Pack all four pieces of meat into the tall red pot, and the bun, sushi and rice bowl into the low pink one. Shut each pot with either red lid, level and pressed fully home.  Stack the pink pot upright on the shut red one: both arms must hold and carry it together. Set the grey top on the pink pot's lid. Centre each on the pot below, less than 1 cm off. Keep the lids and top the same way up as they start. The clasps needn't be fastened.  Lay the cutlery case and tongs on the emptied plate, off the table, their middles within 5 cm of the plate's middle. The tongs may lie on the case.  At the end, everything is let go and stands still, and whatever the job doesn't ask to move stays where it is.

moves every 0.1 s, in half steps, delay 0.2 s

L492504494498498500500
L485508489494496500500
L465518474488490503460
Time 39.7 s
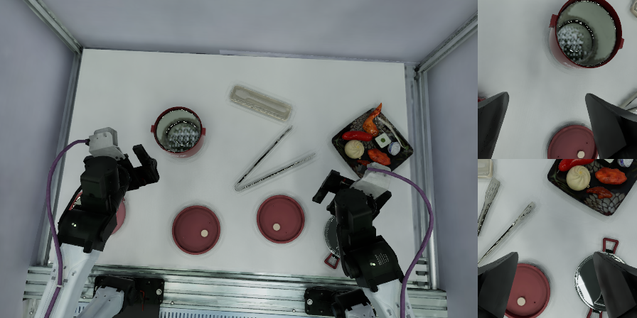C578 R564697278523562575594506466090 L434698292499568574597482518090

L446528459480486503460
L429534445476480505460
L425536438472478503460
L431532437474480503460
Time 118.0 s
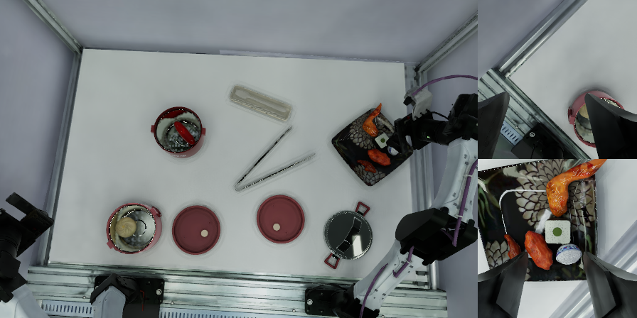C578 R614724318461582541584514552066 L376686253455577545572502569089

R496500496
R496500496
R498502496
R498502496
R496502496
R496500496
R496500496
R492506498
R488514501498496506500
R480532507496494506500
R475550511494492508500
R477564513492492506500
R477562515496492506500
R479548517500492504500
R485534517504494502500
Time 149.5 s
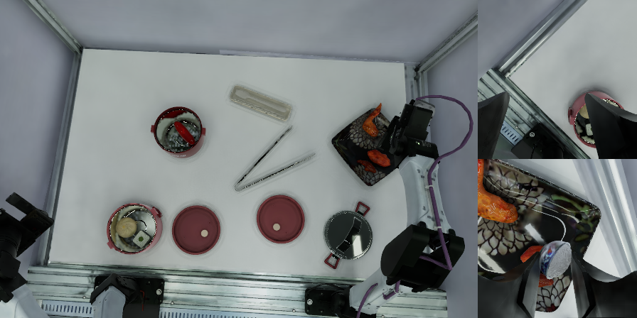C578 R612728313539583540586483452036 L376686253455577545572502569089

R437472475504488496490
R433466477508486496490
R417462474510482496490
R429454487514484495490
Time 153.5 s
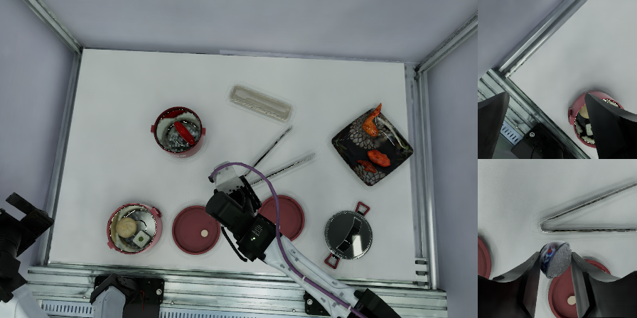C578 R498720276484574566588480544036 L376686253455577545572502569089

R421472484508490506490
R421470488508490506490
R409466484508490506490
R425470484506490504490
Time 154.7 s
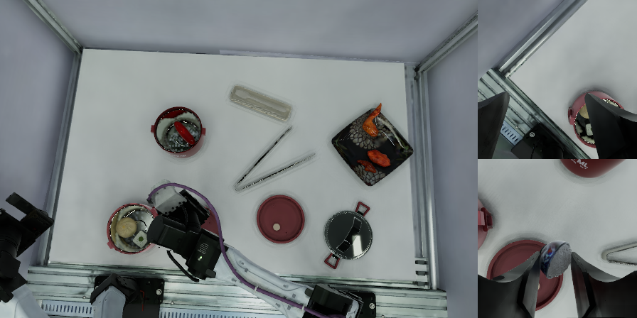C578 R463715268468568566580482558036 L376686253455577545572502569089

R414468466504490500490
R420470468504492498490
R425484472504494500490
R427498472506496502490
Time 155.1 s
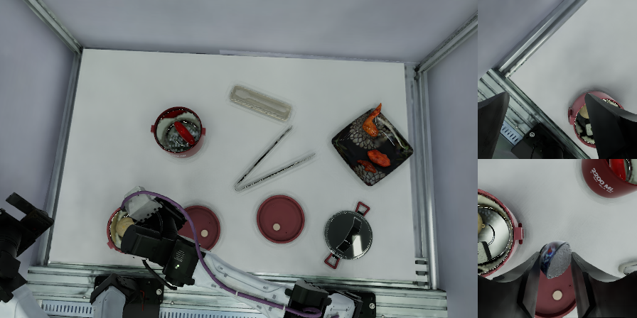C578 R448711264462566565577483562036 L376686253455577545572502569089

R434510469506496502490
R437526471506496504490
R439534475506496506490
R441536481506496510490
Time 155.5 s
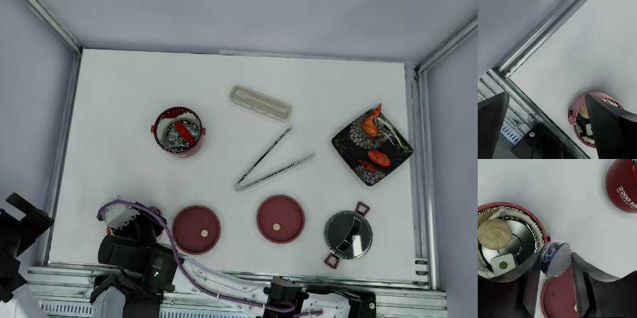C578 R435713260458563565575483564036 L376686253455577545572502569089

R449514490509498512490
R460510496507500512490
R468502498506500510490
R472500499504500510490
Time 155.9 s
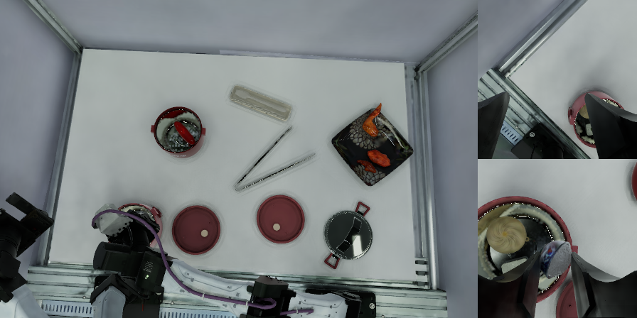C578 R429724257458564564573482566036 L376686253455577545572502569089

R476504499504500508490
R478504497504500506490
R480498495504500506490
R482496495504500506490
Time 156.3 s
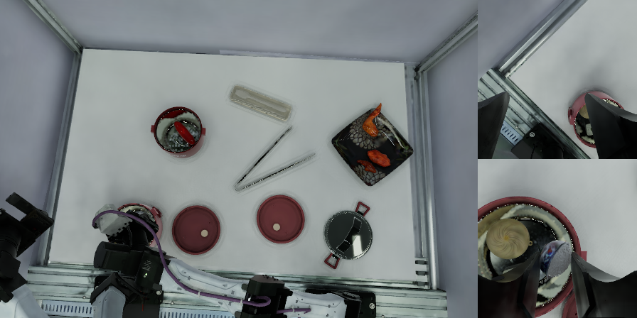C578 R427728257458564564573482566036 L376686253455577545572502569089

R482492495504500506490
R482490497502500506490
R484494497502500504490
R486496499
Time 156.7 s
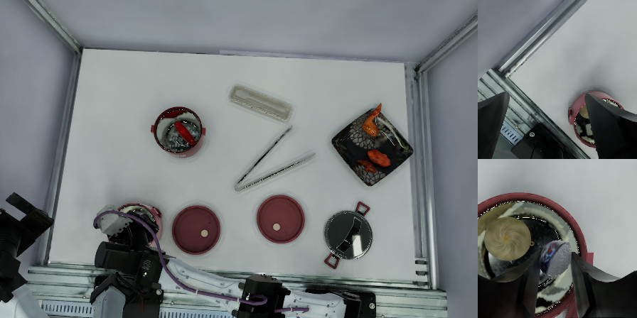C578 R427732257459565564573481566036 L376686253455577545572502569089

R488492497
R490484496
R490482496
R490482496
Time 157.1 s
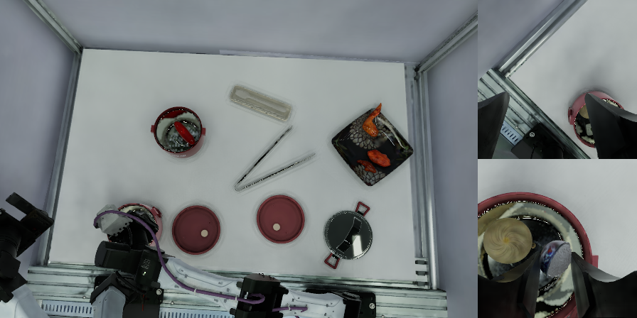C578 R426734257459565564573481566036 L376686253455577545572502569089

R490482496
R490482496
R490482496
R490482496
R490482496
R490482496
R494488498
R498494500
hold
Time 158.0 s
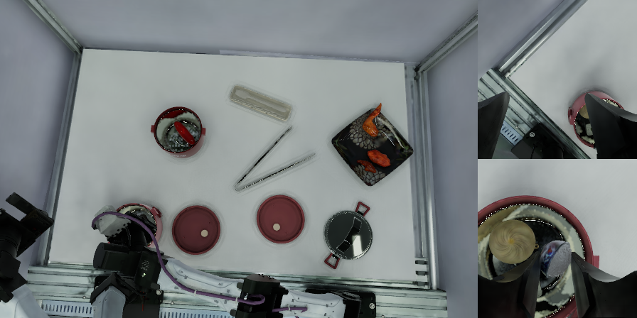C578 R425732256457564564573482566036 L376686253455577545572502569089

hold
R500500502502502498515
R500500502502502498515
R500498502500500498514
R506504498
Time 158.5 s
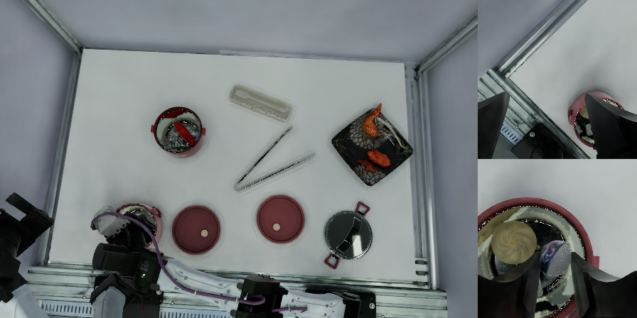C578 R425731256457563565573482566042 L376686253455577545572502569089

R508504498
R508504498
R508504498
R508498498500500496500
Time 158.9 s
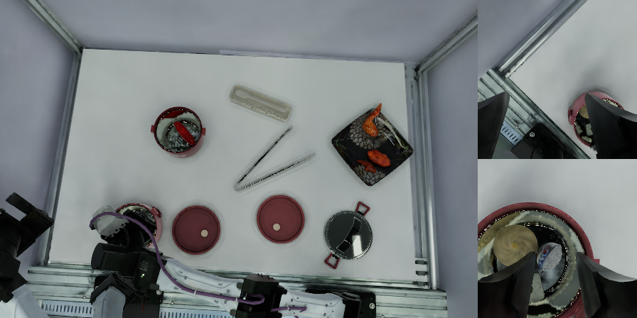C578 R424731257457562565574483565049 L376686253455577545572502569089

R508494498500500498500
R506476498502500502500
R506460498502500506500
R514442499502498506500
R520418503504496508500
R532396508502494504500
R543384516502490500500
R563402521497484488500
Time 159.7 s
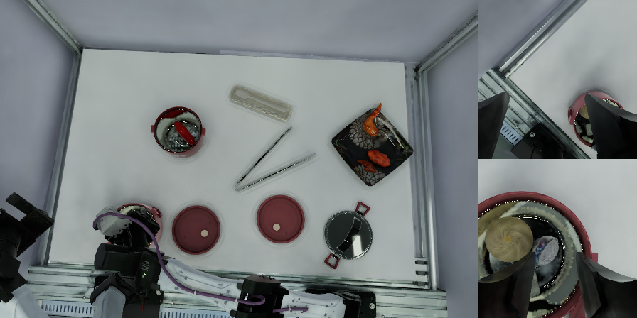C578 R427732256459564565573481566049 L376686253455577545572502569089

R591436526493480474500
R591468524491482470500
R597484521488480469500
R597488515489478471500
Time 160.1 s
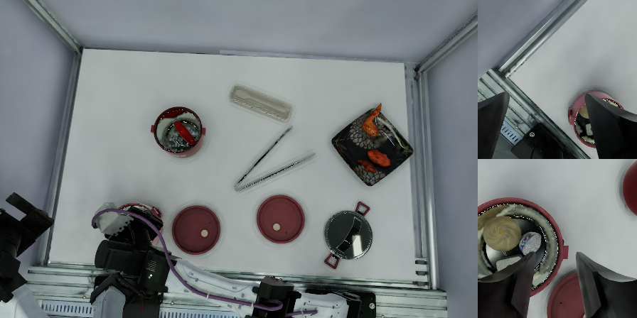C578 R433719259458565563570479568049 L376686253455577545572502569089

R599488509487476471500
R601478513487476477506
R599470517487476481506
R603476517487476481505
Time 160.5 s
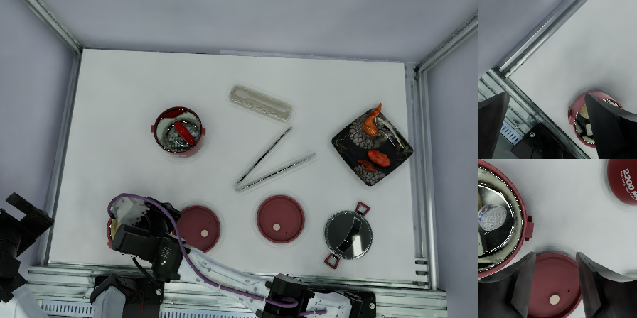C578 R446721263465574557562473573050 L376686253455577545572502569089

R574478508491480486500
R574482506489478489500
R578488504487478487500
R595490509485478485500
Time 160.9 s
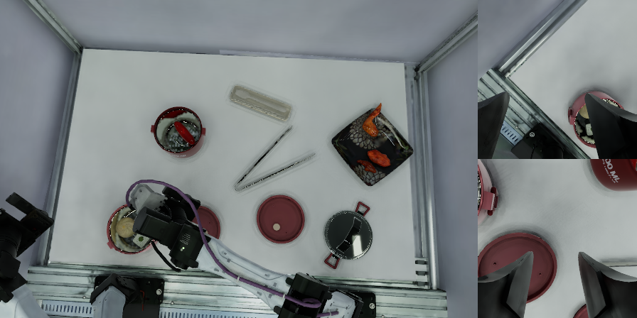C578 R459720267468579552556471578054 L376686253455577545572502569089

R573482508490482491500
R579482510490482492500
R580486506488480493500
R594492505483480489500
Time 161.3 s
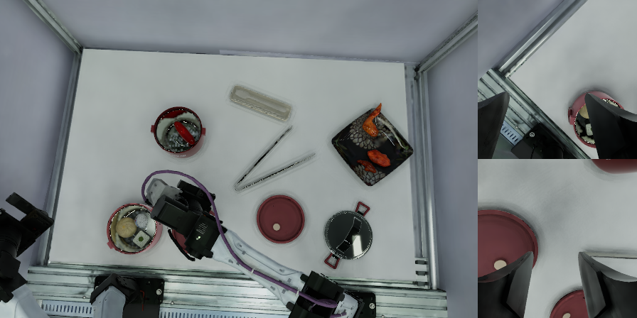C578 R470720271471583547550471582054 L376686253455577545572502569089

R570486503488482493500
R574486506488484495500
R580492500486482493500
R594496499482482493500
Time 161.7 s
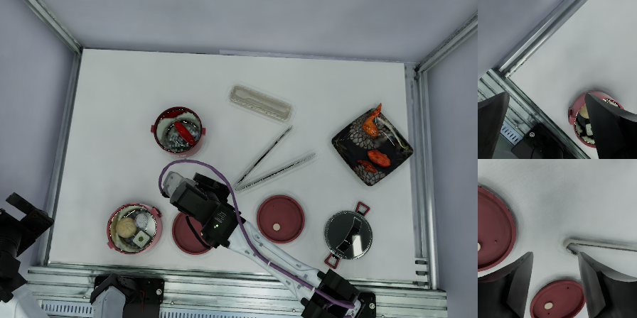C578 R481720274473587542545473585054 L376686253455577545572502569089

R574492496486484495500
R578492500484486497500
R578494496484484497500
R592498496480484497500
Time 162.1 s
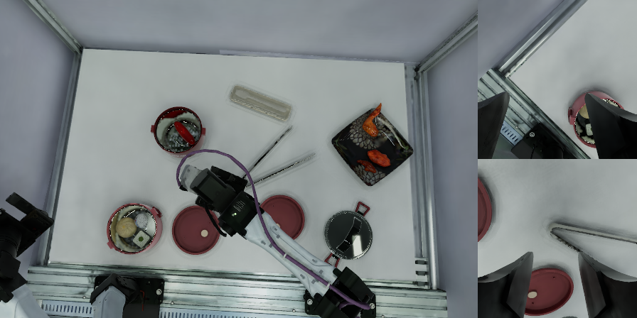C578 R492721278475589537542475587054 L376686253455577545572502569089

R574494490484486499500
R576494494484488501500
R576494492482486503500
R586498492480484503500
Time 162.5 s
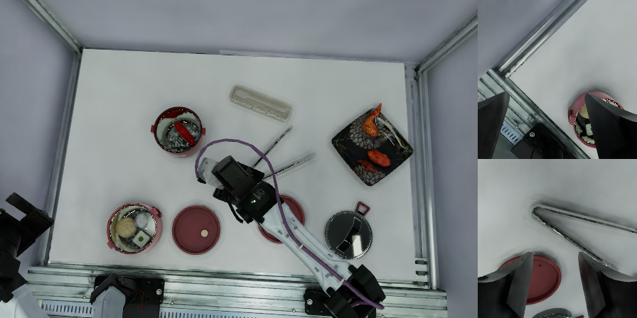C578 R504721281477592532541479589054 L376686253455577545572502569089

R570496489482488503500
R574496488482488503500
R571496486482488505500
R581498486480488507500
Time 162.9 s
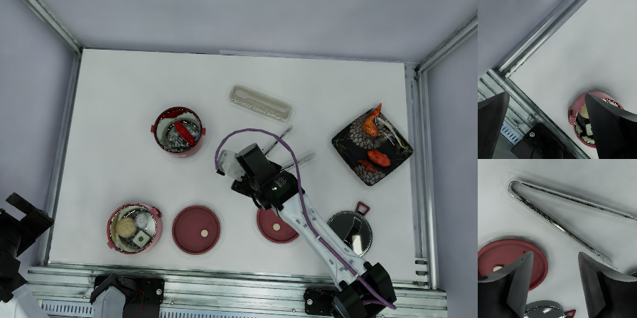C578 R515721285477593528540483590055 L376686253455577545572502569089

R567496485482490507500
R569496487484492509500
R565496485485490513500
R575498486483490515500
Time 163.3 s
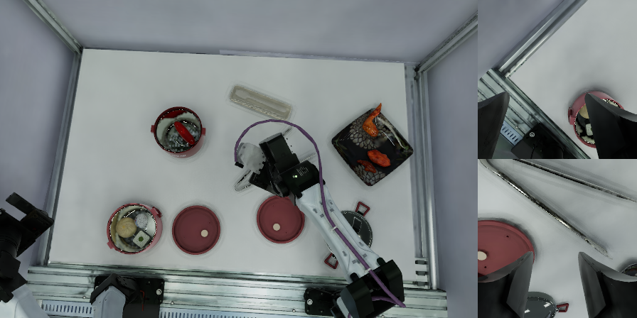C578 R527722288477595523541488590055 L376686253455577545572502569089

R561496483485490513500
R563496483485492515500
R557496483485490517500
R565498487485492519500
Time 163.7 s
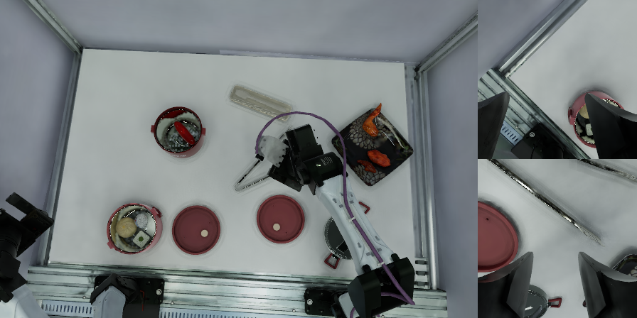C578 R538722291475595520543492590055 L376686253455577545572502569089

R553496485487492517500
R554498491489494519500
R550498494489492521500
R558500499489492525500
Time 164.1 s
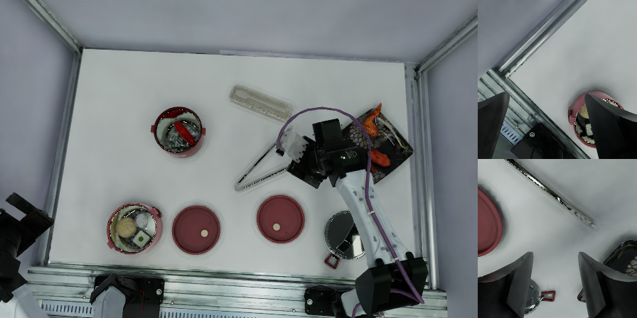C578 R550723293472594517545497589055 L376686253455577545572502569089

R546500498489494523500
R548504498491494522500
R544504498491492524500
R554502503493494528500
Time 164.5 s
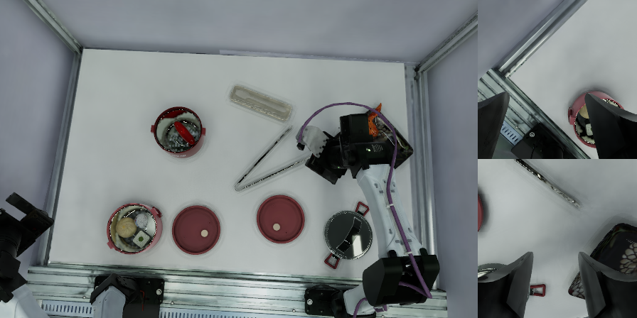C578 R561723295468593517547500588055 L376686253455577545572502569089

R540500498493494524500
R546502498495496526500
R542498498497494528500
R548498506500494532500
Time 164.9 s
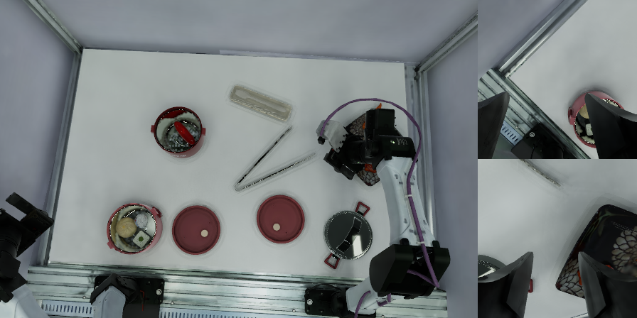C578 R573724299464592517549503587055 L376686253455577545572502569089

R536498500497494528500
R542500498499496528500
R538498498501494530500
R546496506504494532500
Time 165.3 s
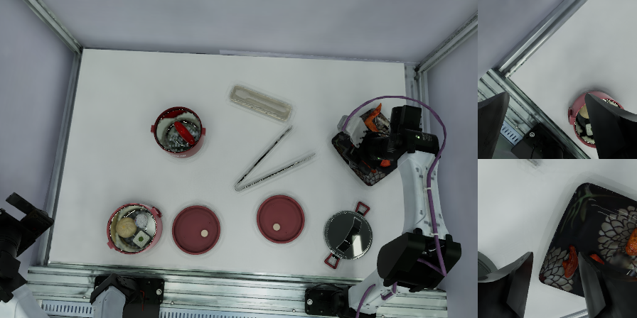C578 R584725302459589520551505586055 L376686253455577545572502569089

R532496500501496528500
R538498498503496530500
R530496497504494532500
R532492504508494532500
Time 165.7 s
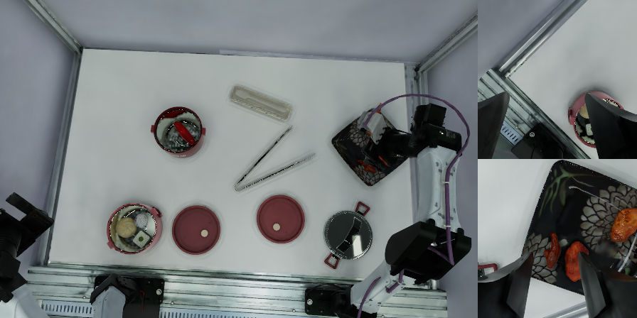C578 R595725305454586522552505585055 L376686253455577545572502569089

R524494503505496530500
R520494493503496530500
R506490494503496528500
R502488496505496528500
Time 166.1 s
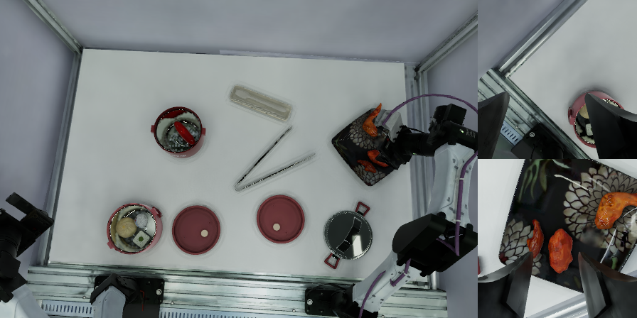C578 R605726308450583526552505585055 L376686253455577545572502569089

R496490492503496526500
R492490492503496526500
R492490490503496524500
R492490490503498524500
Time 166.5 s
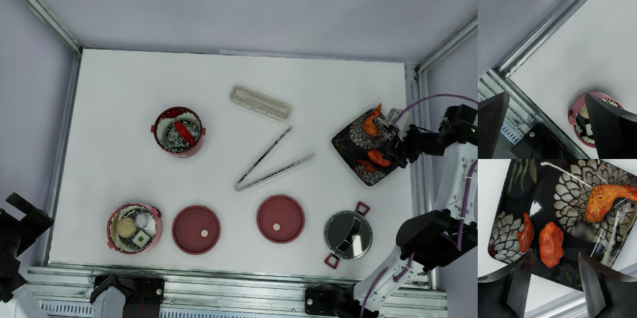C578 R608726309447581527551505586055 L376686253455577545572502569089

R492490490503498524500
R492490492503498524500
R490490492503498524500
R484492491501498522500
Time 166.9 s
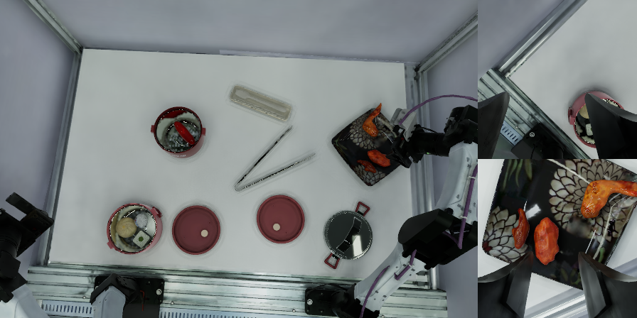C578 R611726310446579528551504586055 L376686253455577545572502569089

R477490489499498522500
R473488489501498520500
R473488489501498520500
R473490487501498520500
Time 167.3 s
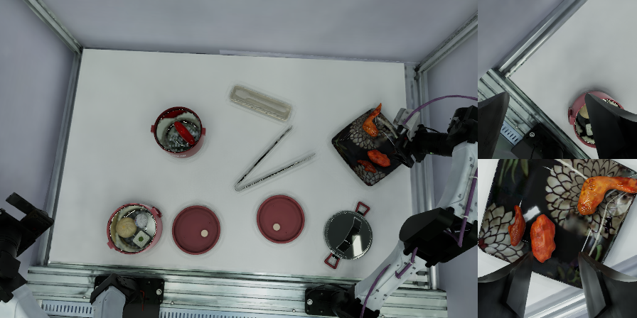C578 R613727310445578529551504586055 L376686253455577545572502569089

R473490487501498520500
R473490487501498520500
R473490487501498520500
R473490487501498520500
R475490487499498520500
R479492489499500516500
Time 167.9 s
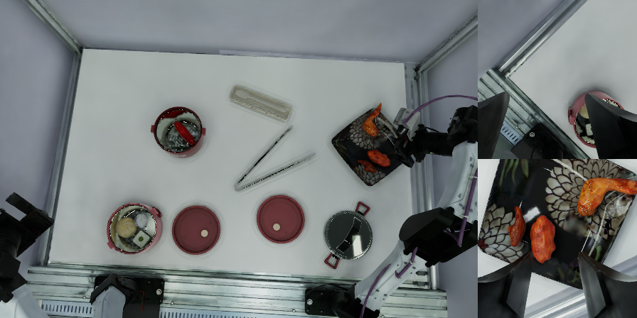C578 R612727310444578529550504586055 L376686253455577545572502569089

R486492495501500512500
R490494498500500508500
R492496498500500506500
R492496498
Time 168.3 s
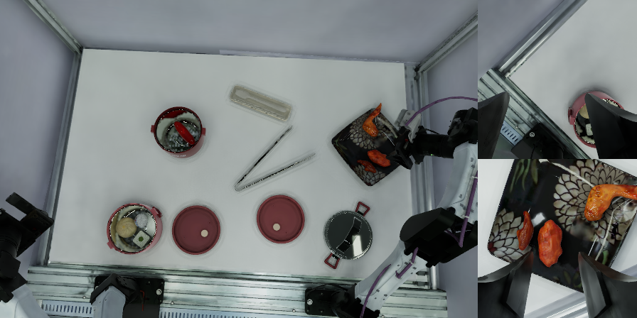C578 R610726309440575528550508586055 L376686253455577545572502569089

R494498500
R494498500
R494496500
R494496500
R494498500
R494498500
R494498500
R494496500
R494496500
R494498500
R496498500
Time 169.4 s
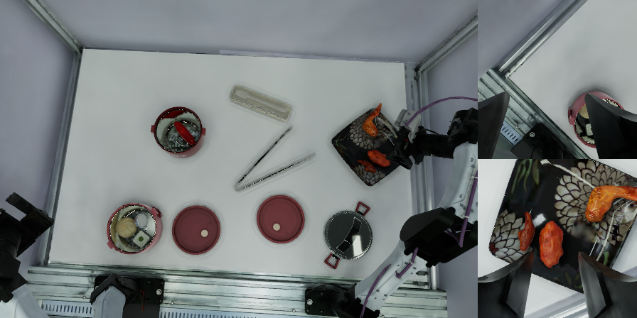C578 R610726309439574528549508587055 L376686253455577545572502569089

R496498500
R494500500498500500500
R492504500494500496500
R488510499487498487500
R488516497481498477500
R486524495474496465500
R488526497470496457500
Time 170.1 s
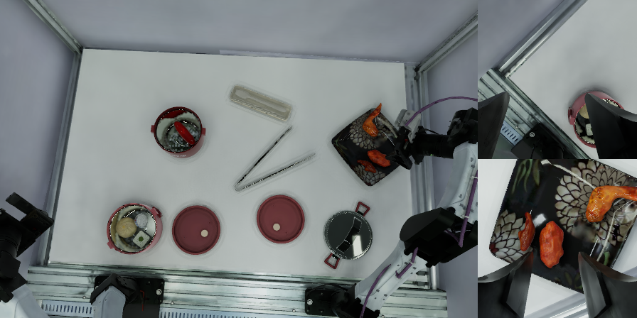C578 R610726308440575527549508587055 L376686253455577545572502569089

R496528496470496451500
R504530496469496447500
R512536495472498451500
R516544497472500457500
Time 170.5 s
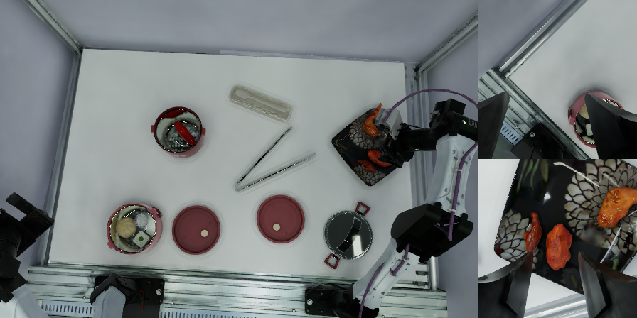C578 R605729308451586514546511588055 L376686253455577545572502569089

R518552495476502469500
R520550497481504477500
R518542495485504483500
R514534501489504487500
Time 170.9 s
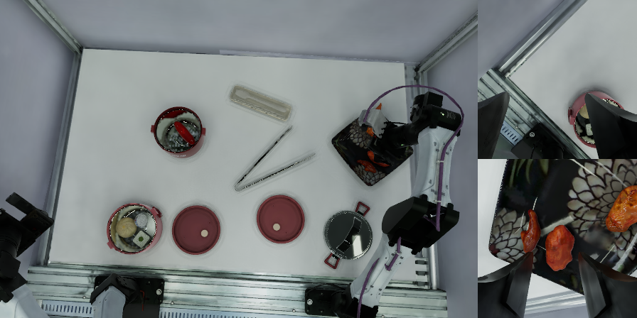C578 R604735308465593503545515588055 L376686253455577545572502569089

R510530504491504488500
R508528508494502490500
R508524508496502490500
R507516512498502490500
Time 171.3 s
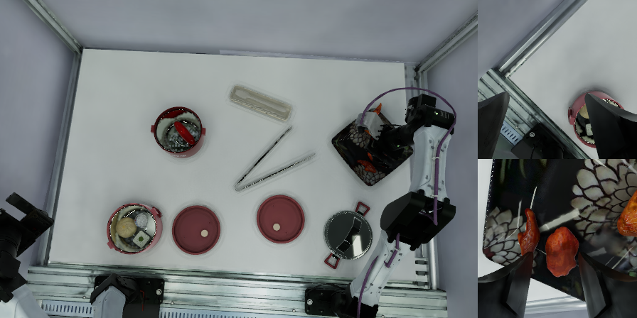C578 R605740306466594497546519587055 L376686253455577545572502569089

R508514510500500492500
R513516511500500494500
R513514511502500494500
R511512511502500494500
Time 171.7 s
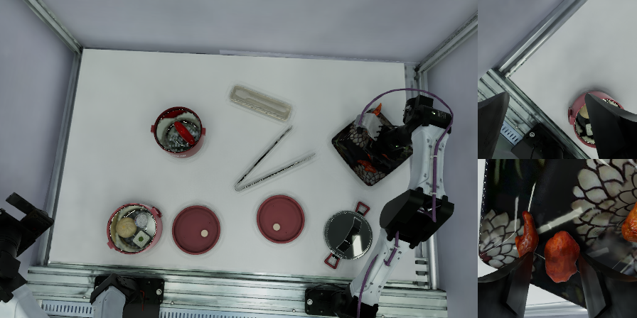C578 R606743306466594496546521586055 L376686253455577545572502569089

R508508510502500494500
R508508510500500494500
R510508508500500494500
R510508508502500494500
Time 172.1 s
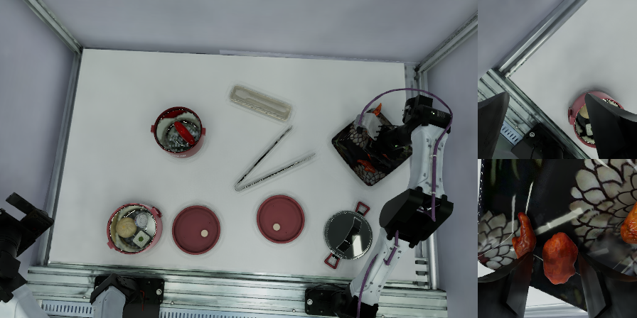C578 R606743306466594496546521586055 L376686253455577545572502569089

R508508506500500494500
R508506506500500494500
R508506506500500494500
R508506506500500494500
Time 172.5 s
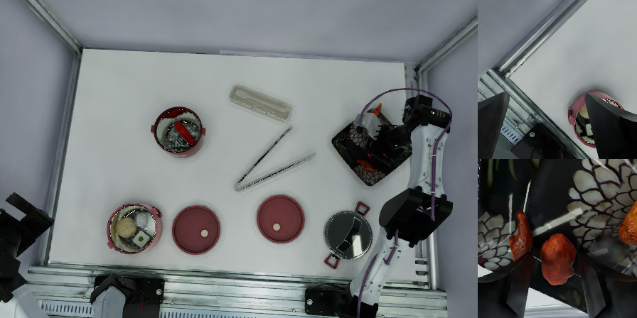C578 R606744307466594496546521586055 L376686253455577545572502569089

R508506506500500494500
R508506506500500494500
R508504506500500494500
R508504504500500494500
R506502502
R504502502
R504502502
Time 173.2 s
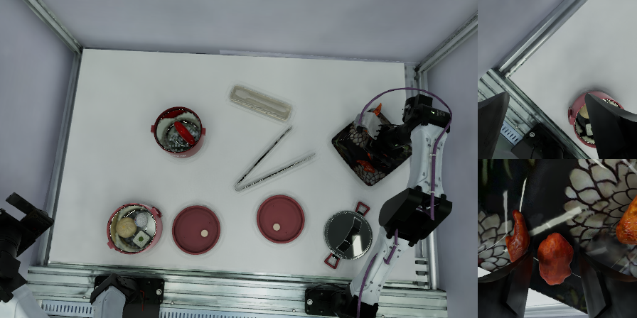C578 R606744307467594496546520586055 L376686253455577545572502569089

R504502502
hold
hold
hold
hold
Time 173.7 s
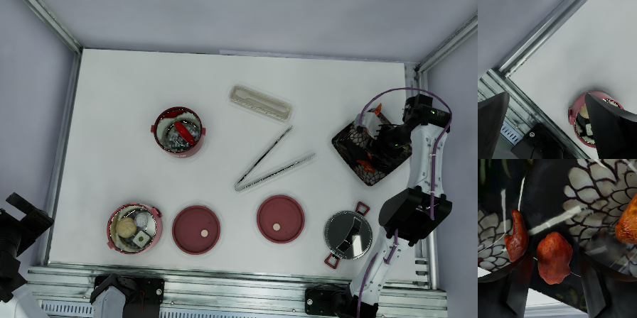C578 R607744307468595496546519586055 L376686253455577545572502569089

hold
hold
hold
R498502500500500500460
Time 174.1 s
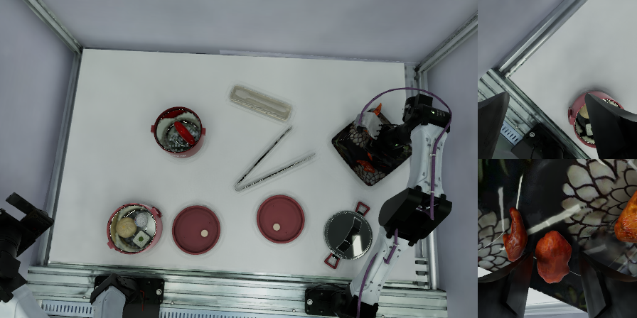C578 R607744307469595496546519586055 L376686253455577545572502569089

R498504500500500500460
R498504500500500500460
R498502500502500500462
R498502500502500500462
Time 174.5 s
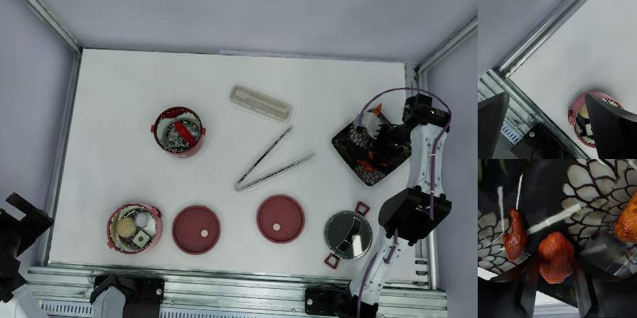C578 R607744307469595495547519586038 L376686253455577545572502569089

R498502500502500500462
hold
hold
hold
hold
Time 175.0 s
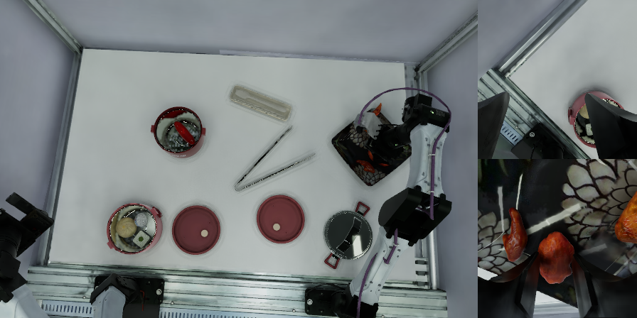C578 R607744307469595496547519586038 L376686253455577545572502569089

hold
hold
hold
hold
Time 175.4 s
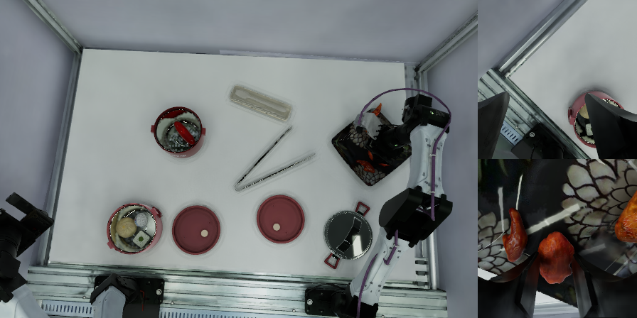C578 R607744307470595496547518586038 L376686253455577545572502570089

hold
R498496498
R498490500
R498474500506500500490
R498458502510500498490
R494436502514500495490
R490412506518500495490
R473392513522500493490
R457378518524500491490
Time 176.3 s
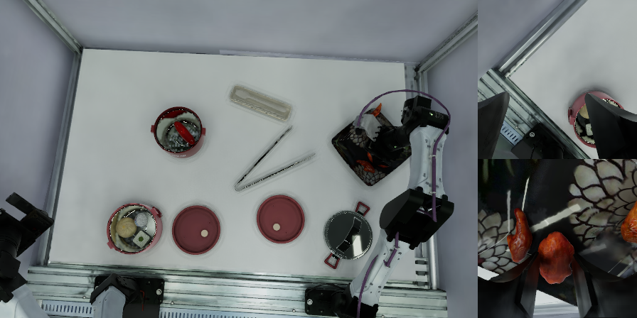C578 R606744306470595496546518587038 L376686253455577545572502570089

R435388519520500491490
R421406518514500491490
R426428512508502494490
R428442508508504494490
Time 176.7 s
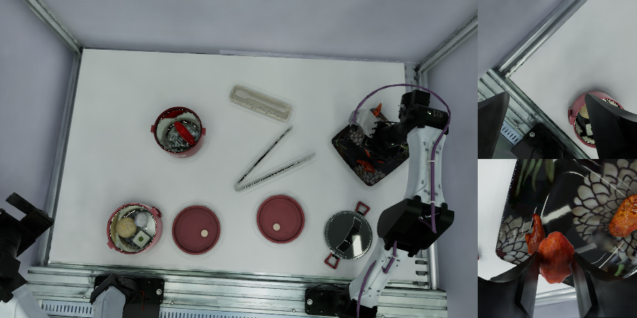C578 R599732308473596503545510589038 L376686253455577545572502570089

R430440505510506494490
R426434508514508493490
R421428516520508493490
R417430518524508495490
